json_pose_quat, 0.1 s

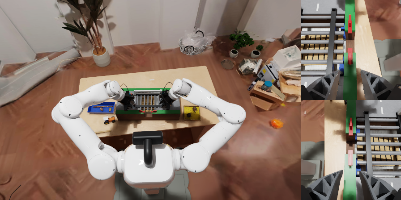R 416 -88 211, 2 50 -86, 100 -4 0, 28. L 424 96 202, -2 -50 -86, -100 5 0, 28. Camera -173 -20 1273, 52 0 -86, -4 -100 -2
{"right": {"position": [0.416, -0.088, 0.211], "rotation": [0.182, -0.697, -0.668, -0.187], "gripper": 0.028}, "left": {"position": [0.424, 0.096, 0.202], "rotation": [0.187, 0.665, -0.700, 0.181], "gripper": 0.028}}

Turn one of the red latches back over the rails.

{"left": {"position": [0.423, 0.083, 0.181], "rotation": [0.187, 0.666, -0.699, 0.182]}}
